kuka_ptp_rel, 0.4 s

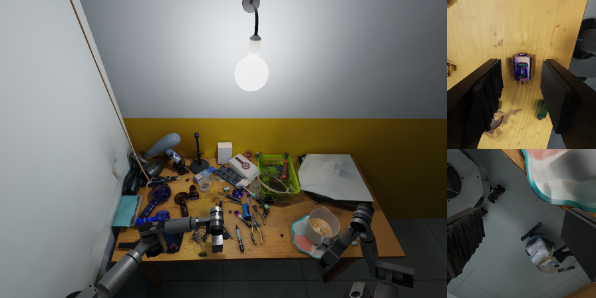R joints 130 -46 -70 -112 81 148 10, 281 -448 115, 0 1 -100, 66 -75 0, 72. L joints 7 98 -35 -69 -69 103 -4, 358 32 38, -1 1 -100, -100 -10 1, 35. Camera -89 16 1133, 70 -1 -71, 1 -100 2

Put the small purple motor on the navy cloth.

R: GRIP(71.9)
L: PTP_REL {A1 -0.23, A2 -1.03, A3 3.05, A4 -0.48, A5 -1.88, A6 -2.58, A7 -0.63}
L: GRIP(33.4)
